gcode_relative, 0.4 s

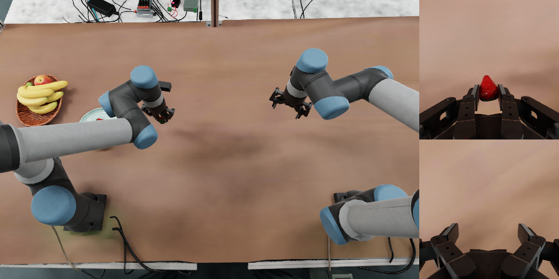R 352 -256 184, -1 0 -100, -50 -87 1, 85. L 370 237 103, 0 0 -100, -19 -98 0, 26. Camera -103 19 1033, 37 2 -93, 0 -100 -2

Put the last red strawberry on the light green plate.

T1 G91 G1 X0.0 Y0.0 Z0.0 A0.0 B0.0 C0.0 S85.0
T2 G91 G1 X-11.1 Y115.8 Z-0.8 A0.0 B-0.4 C18.3 S0.4
